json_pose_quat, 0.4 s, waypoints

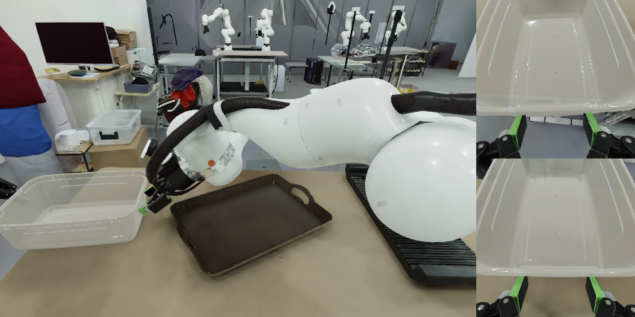R 521 283 64, -9 77 -63, 99 12 0, 74. L 480 607 60, 10 -76 -64, -99 -13 0, 74. Camera -51 24 515, 88 1 -47, 1 -100 1
{"right": {"position": [0.521, 0.283, 0.064], "rotation": [0.323, -0.598, -0.675, -0.287], "gripper": 0.074}, "left": {"position": [0.480, 0.607, 0.060], "rotation": [0.280, 0.680, -0.597, 0.320], "gripper": 0.074}}

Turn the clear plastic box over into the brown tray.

{"right": {"position": [0.516, 0.292, 0.074], "rotation": [0.324, -0.602, -0.669, -0.291]}, "left": {"position": [0.482, 0.591, 0.069], "rotation": [0.291, 0.674, -0.596, 0.325], "gripper": 0.073}}
